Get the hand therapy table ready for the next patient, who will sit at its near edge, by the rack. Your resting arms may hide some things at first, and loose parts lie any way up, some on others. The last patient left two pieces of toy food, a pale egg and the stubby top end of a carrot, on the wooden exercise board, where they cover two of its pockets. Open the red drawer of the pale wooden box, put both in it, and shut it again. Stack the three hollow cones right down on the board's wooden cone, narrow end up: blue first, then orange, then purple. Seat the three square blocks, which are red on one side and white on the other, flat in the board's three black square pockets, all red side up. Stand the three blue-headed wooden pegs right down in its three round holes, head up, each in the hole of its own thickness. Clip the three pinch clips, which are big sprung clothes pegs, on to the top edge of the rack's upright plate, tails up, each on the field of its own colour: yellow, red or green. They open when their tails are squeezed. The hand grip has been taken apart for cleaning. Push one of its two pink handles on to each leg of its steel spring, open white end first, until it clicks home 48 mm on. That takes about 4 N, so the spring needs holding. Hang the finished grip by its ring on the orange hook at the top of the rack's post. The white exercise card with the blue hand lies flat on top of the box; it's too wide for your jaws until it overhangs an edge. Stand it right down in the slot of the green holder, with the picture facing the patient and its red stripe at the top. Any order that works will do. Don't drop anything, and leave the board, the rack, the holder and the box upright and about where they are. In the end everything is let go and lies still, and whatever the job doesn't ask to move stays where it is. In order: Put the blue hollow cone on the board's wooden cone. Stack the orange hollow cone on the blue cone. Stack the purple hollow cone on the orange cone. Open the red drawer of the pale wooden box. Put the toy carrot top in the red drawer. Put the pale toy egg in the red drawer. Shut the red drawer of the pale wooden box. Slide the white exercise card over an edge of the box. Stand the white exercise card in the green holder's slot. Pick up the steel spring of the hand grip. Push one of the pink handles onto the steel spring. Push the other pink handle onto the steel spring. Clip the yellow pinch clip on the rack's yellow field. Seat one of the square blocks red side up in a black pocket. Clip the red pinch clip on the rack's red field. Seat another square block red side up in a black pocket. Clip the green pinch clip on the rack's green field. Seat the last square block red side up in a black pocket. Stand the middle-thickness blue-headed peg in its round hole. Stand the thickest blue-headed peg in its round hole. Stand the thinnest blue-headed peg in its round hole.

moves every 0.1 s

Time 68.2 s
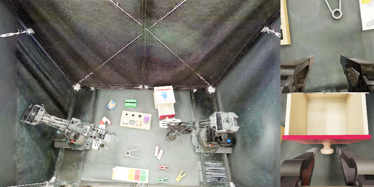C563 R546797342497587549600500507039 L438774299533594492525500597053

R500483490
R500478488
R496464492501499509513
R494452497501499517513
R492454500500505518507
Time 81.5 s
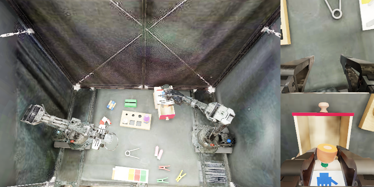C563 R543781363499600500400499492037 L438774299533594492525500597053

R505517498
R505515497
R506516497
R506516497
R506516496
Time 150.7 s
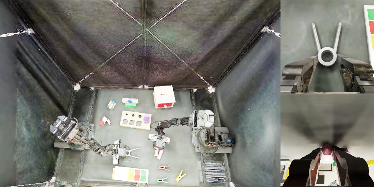C563 R524807288487575435598500480021 L471805282567574499503499600038

R501491500 L501490501501500499490
R500486500 L500487501496498496490
R499482500 L499487502491496494490
R496471503504505502490 L495488505490495493490
R494462507509511504490 L492491508490495493490
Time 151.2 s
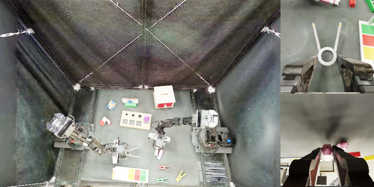C563 R523801290484576438597500475021 L472798282573568495497511599038

R495471505508509504490 L492496507495498496490
R496474507507509504490 L491495508494498495490
R493471510507512505490 L489493510491496493490
R495477508505510504490 L491495508494497495490
R493478511504511504490 L489494509493497494490
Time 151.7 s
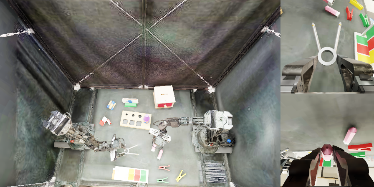C563 R520789295469581450591509459021 L470793284580559490493526596038

R490477515504514504490 L487492511489495492490
R485477521505518504490 L486490513486494490490
R482479525504520504490 L487490513486494490490
R479485527503521503490 L488492510486494490490
R477489528502521502490 L490493508486493490490
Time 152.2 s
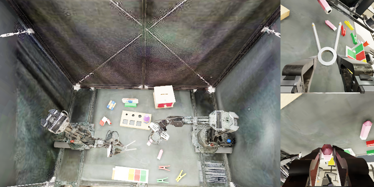C563 R513782303455582465575514436021 L467786288590541487489551585038

R475495527502521501490 L492499505492496494490
R474500524501520501490 L493506503
R481502516501514501490 L493510502502501502490
R482503509500511501490 L493511502502501503490
R482504503499510500490 L493511502502500503490
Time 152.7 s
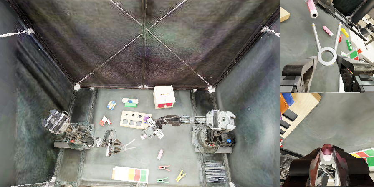C563 R505783311448582477557514419021 L467784288593535487490556582038

R482504501499510500490 L493510502502500503490
R483502498500508501490 L494508501502500503490
R488501498501505501490 L497505501
R490499496 L498503500
R490498495 L499503501
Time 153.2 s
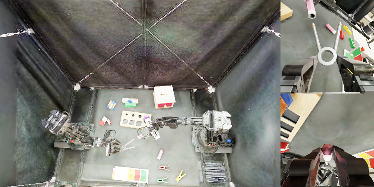C563 R500784311446582482549513414021 L465786288592537488489555583038

R490498494
R489498494
R488497495
R492497495
R495498496
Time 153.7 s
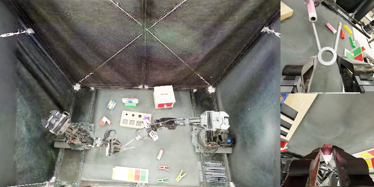C563 R498785310446582482549513414021 L465787288592538488489554583038

R496496497
R496497498
R496496498
R496496498
R498498498
R499499499
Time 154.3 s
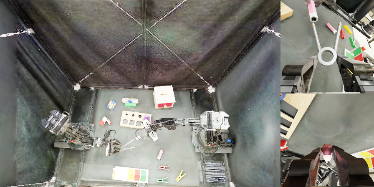C563 R497784309446582482549514414021 L465787288592538488489554583038

hold
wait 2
R497499500500499500490
R494498500500498500490
R493499500501497499490
R495499501
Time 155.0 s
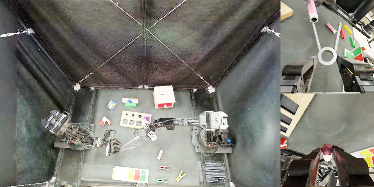C563 R495784309446582482550514415021 L465787288592538488489554583038

hold
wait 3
R500501500
R499501499
R497502498
R494501496
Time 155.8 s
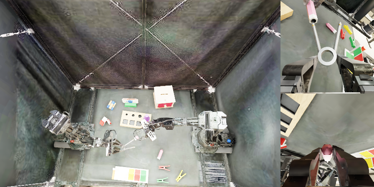C563 R494784309447583482551514415021 L465787288592538488489554583038

R494501495
R494500495
R493501495
R494500495
R494500494
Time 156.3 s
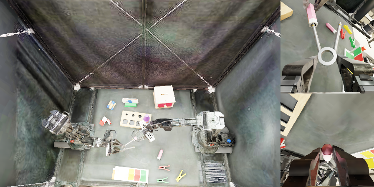C563 R492785308447583482551514415021 L465787288592538488489554583038

R493499493
R493499494
R492499494
R491498493
R493499494
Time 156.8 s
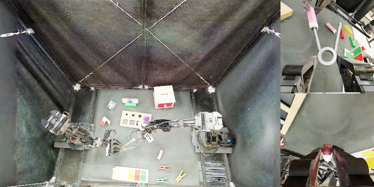C563 R489786307447583482551514415021 L465787288592538487489554583038

R493498494
R492499494
R492499494
R492498493
R492498494
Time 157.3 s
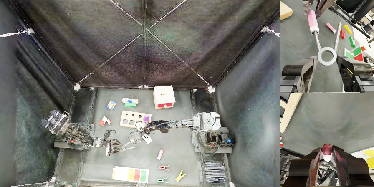C563 R487786305447583482551514415021 L465787288592538487489554583038

R494499495
R493498494
R492498494
R493498494
R493499494
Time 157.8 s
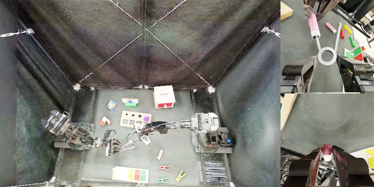C563 R484786304447583482551514415021 L465787288592538487489554583038

R492498494
R493498494
R493498495
R492498494
R492498494
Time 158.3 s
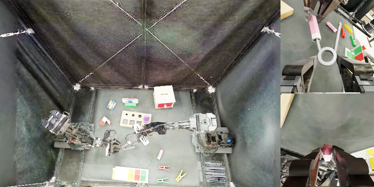C563 R482788303448583482551513415021 L465788288591539487488554583038

R493496493 L502497500
R493494493 L503496500
R494494494 L503496500
R494494493 L503496500
R494494494 L503496500
R494493494 L503495500
R494494494 L503495500
R495494494 L503495500
R497497497500500501516 L503495500
R500499500500500500516 L503495500
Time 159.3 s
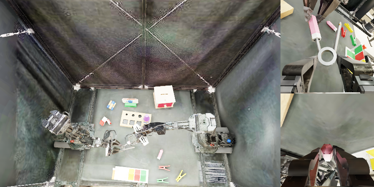C563 R482788303448584482551513415028 L464788288591539487488554583038

R500499500500500500513 L503495500
L503496499
L502497499
L502497499
L501498499
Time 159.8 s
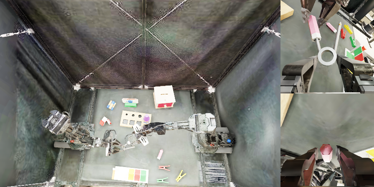C563 R482788303449584482551513415035 L465787289592538488488554583038

R503494501
R506489502
R514474505
R522463509
R526465503497494501500
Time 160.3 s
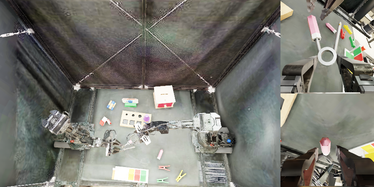C563 R486780303449584480554513417035 L465787288592538488489554583038

R526473496495488501500
R530489489494487501500
R535501483494488500500
R534505483494491500500
R534509483495492500500
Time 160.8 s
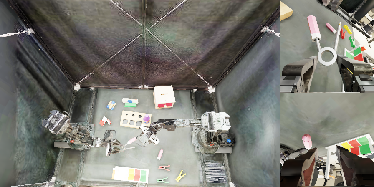C563 R499777296453581465569508428035 L465787288592538488489554583038

R535511483495492500500
R534512483496493500500
R534514483496493499500
R534516481496492500500
R533516480496492499500
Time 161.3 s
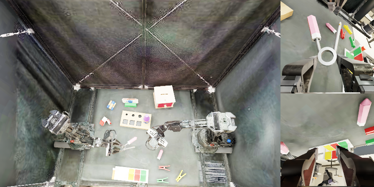C563 R512783289458579455578505437035 L465787288592538488489554583038

R534518480496491499500
R535520481496490499500
R533520482495491499500
R528521485495491499500
R524522489495491499500
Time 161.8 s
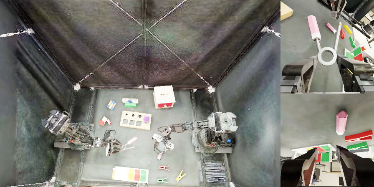C563 R524790282464576446586505450035 L465787288592538488489554583038

R520522492496492498500
R517519494496494497500
R514518498497497497500
R511517500498499497500
R509515502499500497500
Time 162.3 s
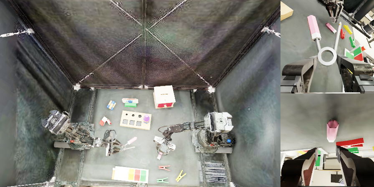C563 R528796280469574441590503457035 L465787288592538488489554583038

R509514502499501497500
R509513501
R508513502
R508513502
R507511502
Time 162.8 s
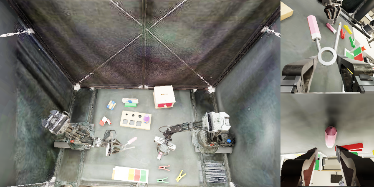C563 R529800280469574441590503457035 L465787288592538488489554583038

R507508502
R507506501
R507505501
R507505501
R507505501
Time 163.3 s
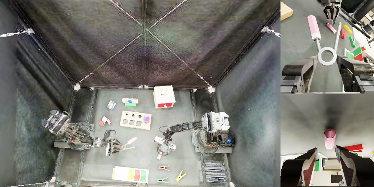C563 R529801281469574441590502456035 L465787288592538488489554583038

R505503500
R503502500
R502501500
hold
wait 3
R500503500
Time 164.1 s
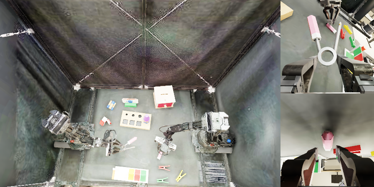C563 R530801281470574440590501456035 L465787288592538488489554583038

R500506500
R500506501
R500506501
R500507501
R499505500
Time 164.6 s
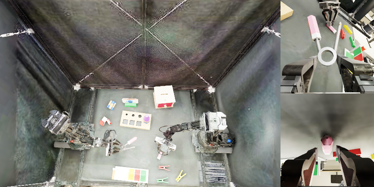C563 R530804281471574440590500457035 L465787288592538488489554583038

R499506500
R499507501500500499500
R499505501
R499505501
R498505501
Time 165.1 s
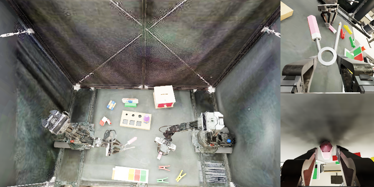C563 R531807281472575440590499457035 L465787288592538488489554583038

R497504500
R497501500
R500500500
R500500500
hold
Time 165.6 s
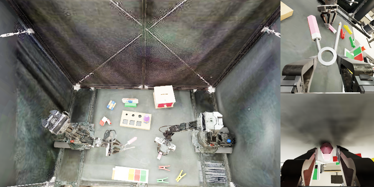C563 R531807281471574440590499457035 L465787288592538488489554583038

hold
R500500499500500500464
R500500499500500500464
R501500500500499500479
R500500500500500500480
R500500500500500500480
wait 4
R500495500
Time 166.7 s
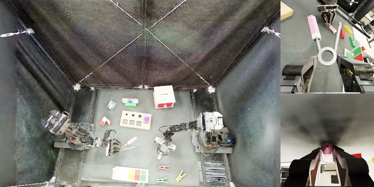C563 R531807281471574440590499456021 L465787288592538488489554583038

R500490500
R500485499
R498483499
R497479500497506496490
R495477500494512491490
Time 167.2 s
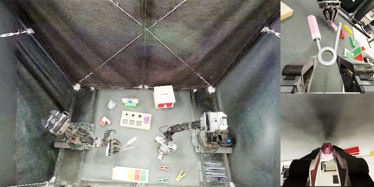C563 R532802281473575440588493452021 L465787288592538488489554583038

R490473502494515490490
R486472504494516490490
R482470507494517490490
R480469507494517490490
R477468509494517491490
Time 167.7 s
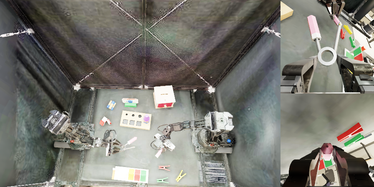C563 R528792282472574439568471433021 L465787288592538488489554583038

R476469509494517491490
R475468510494517491490
R474468510494516491490
R473467510494516490490
R473468510494517490490
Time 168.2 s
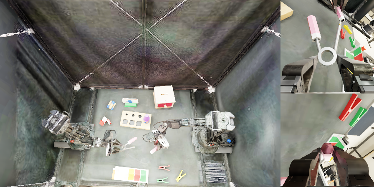C563 R519781285470574440541453422021 L465787288592538488489554583038

R473470510494517491490
R473471510494517491490
R473475510494517490490
R473477509494517490490
R473481507494517490490
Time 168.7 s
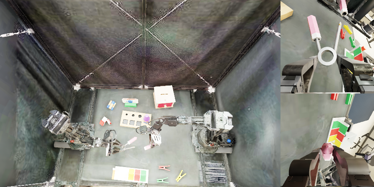C563 R510772288469574441508440421021 L465787288592538488489554583038

R473484506494516490490
R481488504497510495490
R482491503497510496490
R482494502497511495490
R482495501497511495490
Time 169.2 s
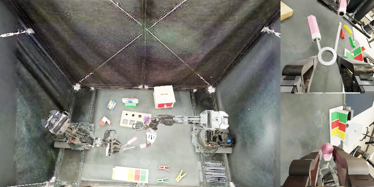C563 R504771290468575442484435426021 L465787288592538488489554583038

R483494500498506498490
R484495499
R485495498
R486495497
R486495496500500503490
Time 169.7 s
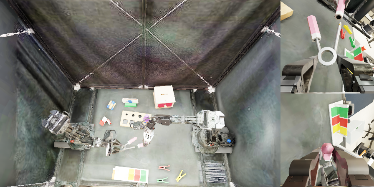C563 R500772290468575442479434428021 L465787288592538488489554583038

R489494496500500503490
R492493496500500503490
R493492497500500503490
R492491497500500503490
R493492497
R493492497500500503490
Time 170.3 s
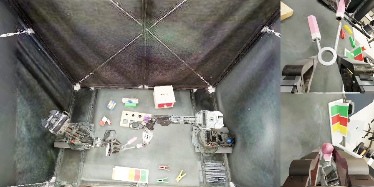C563 R498772290468575442480434427021 L465787288592538488489554583038

R495493498
R497495499
R499497500
R499497500
R499498500
R500498499
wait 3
R497500500
R495501499
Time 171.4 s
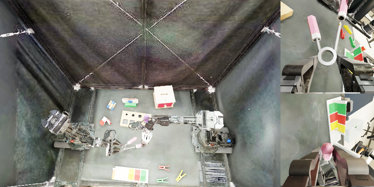C563 R497771289466574442481434427021 L465787288592538488489554583038

R494502499
R494506499
R493509499501499498490
R494509500
R494509500
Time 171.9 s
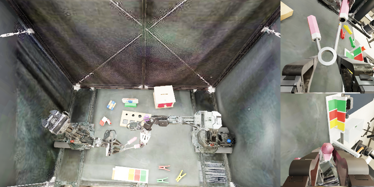C563 R494771289466574442482434427021 L465787288592538488489554583038

R494509499
R494509500
R492509501
R490510502 L502499502
R490509502 L503498503
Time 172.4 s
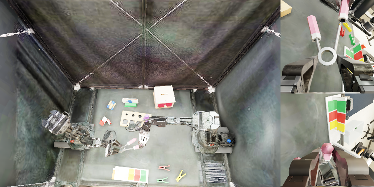C563 R493772287468574441482435427021 L464788287591540486490554584038

R500500500500500500490 L504496504
R500500500 L505495506499498497490
L505495505499498497490
R499503502 L504496506499498498490
R499503502 L504497507499497499490
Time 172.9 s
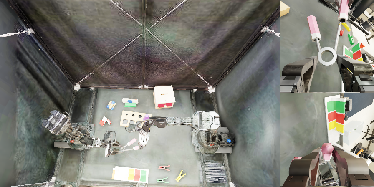C563 R493771287468574441483434426021 L464787286591539485491554584038

R499503503 L504497507499497499490
R499504503 L503498508499497499490
R502503505 L504497507499497499490
R505503507 L504498507499497499490
R508503509501501499490 L504497507499497499490
R507503507 L502499505
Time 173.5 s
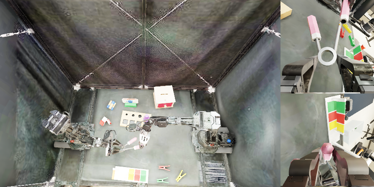C563 R494771287468575442482435426021 L465787288591538487490554584038

R507503506
R508502507
R510502508501501499490
R510502509 L500500497
R507503508 L500500497
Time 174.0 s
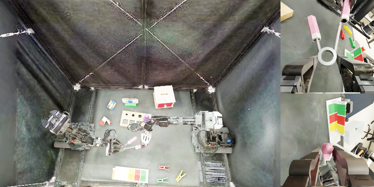C563 R496771288468575442482435426021 L465787289592537488489555583038

R505503507 L499501497
R503504506 L499501498
R503504506
R503504506 L499501499
R504504505
R502503505
